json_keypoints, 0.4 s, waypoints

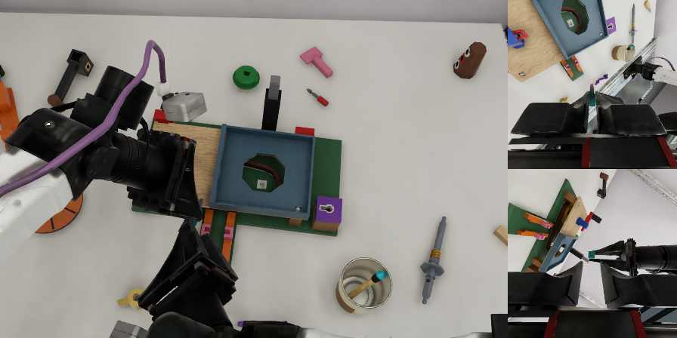R 215 72 189, 83 39 -40, 16 53 84, 38. L 259 76 189, 13 -62 -77, -41 -74 53, 12. Camera -12 22 863, 44 -4 -90, -1 -100 4
{"right": {"points": [115.8, 24.9, 237.6, 210.6, 56.6, 165.0, 219.7, 87.2, 213.8]}, "left": {"points": [243.4, 151.0, 282.0, 251.9, 64.3, 197.9, 265.3, 88.1, 180.9]}}

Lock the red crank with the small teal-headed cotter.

{"right": {"points": [121.7, 30.4, 231.8, 214.4, 65.5, 158.5, 223.1, 95.4, 205.6]}, "left": {"points": [242.4, 150.1, 283.0, 251.2, 66.7, 196.6, 259.5, 81.2, 185.7]}}
